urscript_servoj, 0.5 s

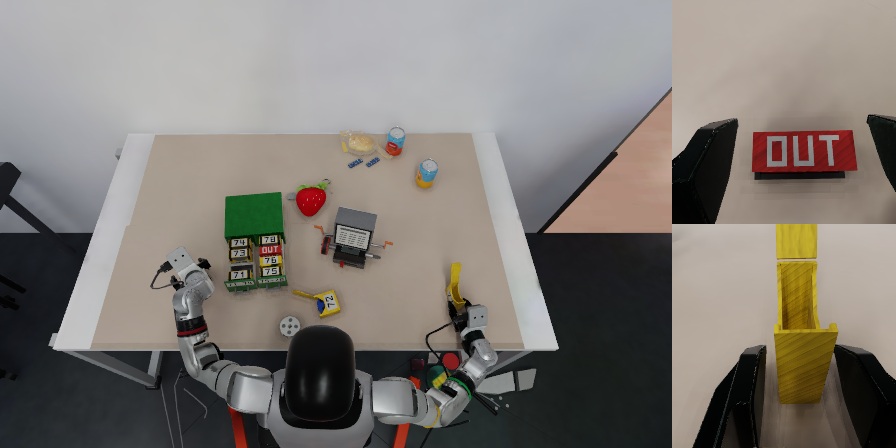R joints -6 -38 -35 33 20 -1 58, 292 -362 29, 94 22 -27, 22 -97 -1, 39. L joints -29 50 24 6 -80 64 58, 324 394 87, 54 52 -67, 69 -73 -2, 72. Camera -108 -15 1107, 51 1 -86, 5 -100 2
servoj([-0.1017, -0.6548, -0.6141, 0.5741, 0.3548, -0.0262, 1.0152]) # right
rq_move(136) # right
servoj([-0.5077, 0.8771, 0.4104, 0.1096, -1.3922, 1.1248, 1.0196]) # left
rq_move(33) # left

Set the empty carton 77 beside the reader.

servoj([-0.1197, -0.6532, -0.5956, 0.5780, 0.3420, -0.0283, 1.0017]) # right
rq_move(161) # right
rq_move(32) # left
